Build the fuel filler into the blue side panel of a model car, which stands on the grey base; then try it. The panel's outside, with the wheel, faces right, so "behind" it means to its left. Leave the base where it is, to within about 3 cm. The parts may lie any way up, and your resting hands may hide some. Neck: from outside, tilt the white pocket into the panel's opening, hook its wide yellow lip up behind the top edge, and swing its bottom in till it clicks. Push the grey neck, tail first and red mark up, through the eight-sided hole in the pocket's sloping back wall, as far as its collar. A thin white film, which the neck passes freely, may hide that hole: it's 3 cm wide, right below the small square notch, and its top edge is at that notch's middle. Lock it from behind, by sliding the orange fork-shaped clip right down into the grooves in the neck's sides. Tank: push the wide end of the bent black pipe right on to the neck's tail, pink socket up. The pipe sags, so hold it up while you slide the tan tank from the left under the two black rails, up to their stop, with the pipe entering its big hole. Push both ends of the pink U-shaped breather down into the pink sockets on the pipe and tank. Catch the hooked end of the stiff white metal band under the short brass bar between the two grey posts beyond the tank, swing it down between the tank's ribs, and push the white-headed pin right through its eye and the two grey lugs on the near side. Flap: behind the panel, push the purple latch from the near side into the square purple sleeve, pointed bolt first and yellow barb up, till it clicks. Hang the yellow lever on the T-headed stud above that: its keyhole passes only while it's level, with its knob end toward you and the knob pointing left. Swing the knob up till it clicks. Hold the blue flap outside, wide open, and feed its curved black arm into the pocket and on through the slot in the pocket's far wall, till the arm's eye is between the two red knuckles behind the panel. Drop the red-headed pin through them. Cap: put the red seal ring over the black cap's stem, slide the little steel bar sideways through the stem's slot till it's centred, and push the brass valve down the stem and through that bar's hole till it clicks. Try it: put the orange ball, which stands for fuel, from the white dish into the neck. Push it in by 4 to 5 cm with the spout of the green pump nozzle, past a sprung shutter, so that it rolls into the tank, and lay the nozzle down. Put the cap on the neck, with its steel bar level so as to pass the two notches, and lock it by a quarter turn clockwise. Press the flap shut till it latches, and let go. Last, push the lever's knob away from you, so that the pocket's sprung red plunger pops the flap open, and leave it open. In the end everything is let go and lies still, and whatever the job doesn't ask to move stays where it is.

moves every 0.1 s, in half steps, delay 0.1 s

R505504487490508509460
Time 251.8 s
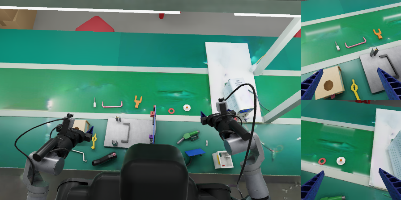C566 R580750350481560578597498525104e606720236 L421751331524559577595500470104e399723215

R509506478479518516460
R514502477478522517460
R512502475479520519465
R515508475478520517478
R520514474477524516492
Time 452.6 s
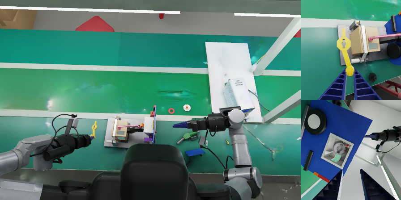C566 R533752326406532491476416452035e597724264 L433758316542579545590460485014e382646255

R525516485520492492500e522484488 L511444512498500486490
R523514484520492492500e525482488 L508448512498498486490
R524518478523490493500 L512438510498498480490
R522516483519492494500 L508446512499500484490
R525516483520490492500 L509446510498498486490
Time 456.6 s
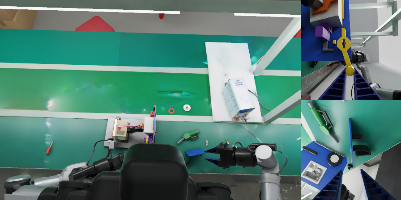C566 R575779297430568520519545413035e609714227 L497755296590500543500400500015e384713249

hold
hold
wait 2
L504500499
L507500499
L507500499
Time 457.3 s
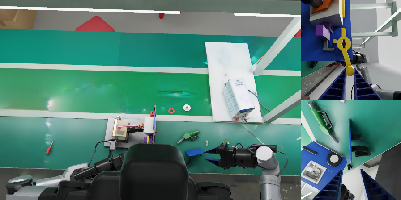C566 R575779297430568520519545413035e609714226 L498755296590500544500400500015e385715248

L508500500
L508500500
L508498500
L508498500
L510498499
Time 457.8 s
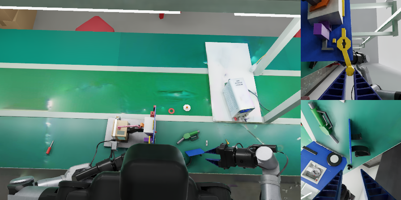C566 R575779297430568520519545413035e609714226 L500755296590499544500400499015e386716248

L510500499
L507500499
L504500499
L506500500
L507500499
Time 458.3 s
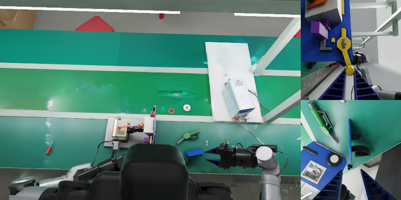C566 R575779297430568520519545413035e609714226 L502755296590499544500400499015e386717248

L507500499
L504500499
L500500500
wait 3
L500500500500500500506
L499500499
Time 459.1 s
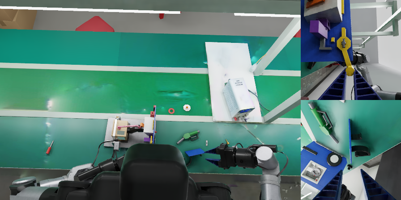C566 R575779297430568520519545413035e609714226 L502755296590499544499400500015e386717248

L499494501487500501500
L498488504473500503500
L500486506467500503500
L500486506469500501500
L501488507470500503500
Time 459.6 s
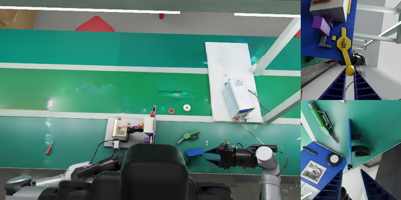C566 R575779297430568520519545413035e609714226 L502753297590510543501402522015e384713249

L501488507470500503500
L501488507470500503500
L500488508470500503500
L501488510467500503500
L501490510470500503500
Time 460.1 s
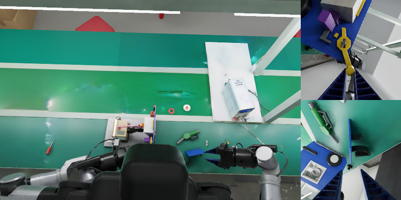C566 R575779297430568520519545413035e609714226 L503750299589524538502413550015e381708251

L501490510470502503500
L500492511470502503500
L500492511471500504500
L501492513470500503500
L501494513470500503500
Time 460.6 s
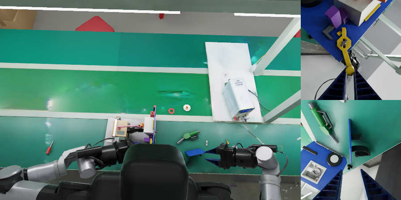C566 R575779297430568520519545413035e609714226 L503747302589536529504432573015e381703258

L501494513470502503500
L501496513470502503500
L501496513471502504500e506488530
L501496513470500503500e508502520
L501498516469500501500
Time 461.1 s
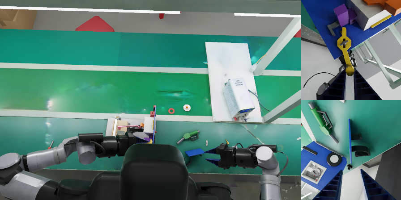C566 R575779297430568520519545413035e609714226 L503746305588544517505456590015e382698268

L501500516469500501500
L501500516470500503500
L501500516469500504500
L501502516470502503500
L501502513473502503500
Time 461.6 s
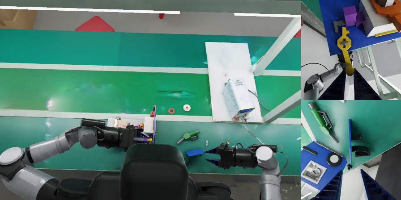C566 R575779297430568520519545413035e609714226 L503745309587549502506484599015e385699274

L501502513477500502500
L501504510480500502500
L501504510480500502500
L500504508482500501500
L500504508482500501500
